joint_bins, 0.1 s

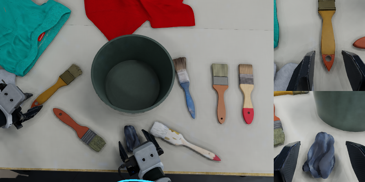R joints 0 -19 47 -40 13 36 -25, 219 17 32, 80 48 -36, 51 -86 -1, 62. L joints -17 57 7 21 -18 17 -60, 303 281 24, 57 -52 -64, -67 -74 0, 39. Camera 92 17 842, 30 0 -95, 5 -100 2

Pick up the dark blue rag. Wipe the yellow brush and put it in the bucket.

128 128 129 131 127 125 128 198 127 127 127 131 129 125 128 123
